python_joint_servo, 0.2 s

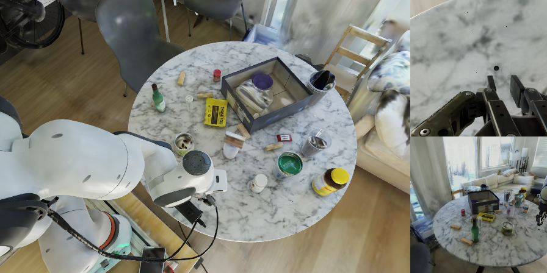R joints -19 -5 -9 -166 -3 161 -22, 302 -161 53, -1 0 -100, 7 100 0, 25. Camera 161 -306 933, 35 29 -89, 64 -77 0
arm.servo_j([-0.337, -0.085, -0.162, -2.901, -0.050, 2.817, -0.393])
arm.gripper.move(0.025)

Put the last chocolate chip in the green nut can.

arm.servo_j([-0.334, -0.054, -0.166, -2.908, -0.036, 2.857, -0.407])
